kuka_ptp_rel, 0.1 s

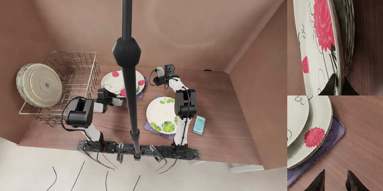R joints 10 118 88 -20 -24 -15, 516 -91 124, 51 49 -71, 57 -81 -15, 21. L joints 0 94 27 31 15 98, 385 213 61, 79 -25 -56, -55 12 -83, 5. Camera -180 -30 964, 54 2 -84, 8 -100 2

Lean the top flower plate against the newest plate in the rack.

R: GRIP(20.3)
L: PTP_REL {A1 -0.10, A2 -4.26, A3 1.96, A4 -6.51, A5 0.00, A6 -0.09}
L: GRIP(0.0)
